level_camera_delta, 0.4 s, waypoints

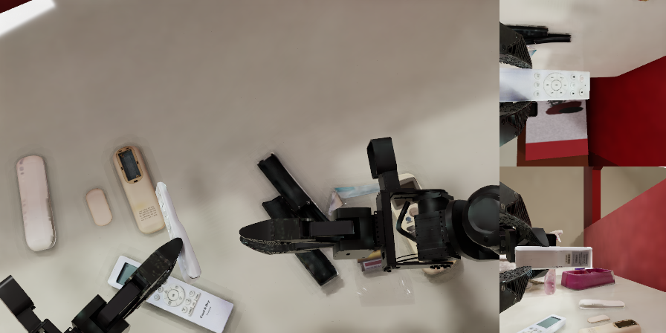R -8 988 178, -100 1 -4, 1 100 0, 47. L -94 1005 168, 65 18 73, 18 -98 8, 40. Camera 1181, 0 96 27, 100 0 0

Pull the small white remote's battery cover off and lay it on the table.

R494500499500500500499 L509492509505500489460
